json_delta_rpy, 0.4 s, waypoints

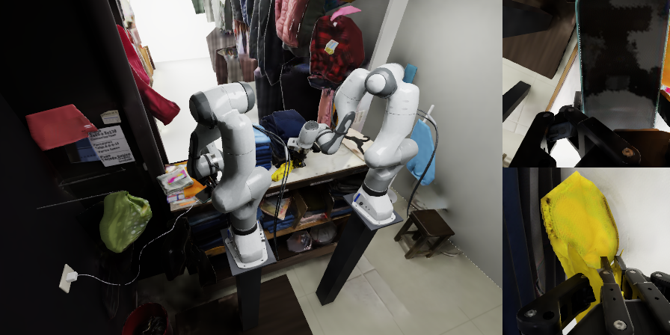R 359 -84 42, 22 4 -97, -95 -20 -23, 9. L 337 430 23, 0 0 -100, 88 47 0, 79. Camera -603 512 999, 71 -23 -66, -31 -95 0

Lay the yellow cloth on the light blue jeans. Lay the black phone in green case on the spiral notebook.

{"right": {"position": {"x": -25.0, "y": 10.9, "z": 102.6}, "rotation": {"roll": -0.5, "pitch": 4.7, "yaw": -8.8}, "grip": 0.00}, "left": {"position": {"x": 24.4, "y": 29.1, "z": 81.6}, "rotation": {"roll": -1.8, "pitch": -0.3, "yaw": -3.6}, "grip": 0.45}}
